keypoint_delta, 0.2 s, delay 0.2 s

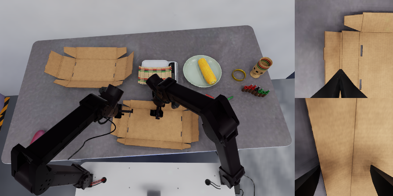R -12 861 334, -25 97 2, -11 0 -99, 67. L -183 778 278, 3 96 26, 100 -1 -9, 0. Camera 878, -5 91 41, 100 5 0

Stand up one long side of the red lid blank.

R500500501495499482500501523 L500500500
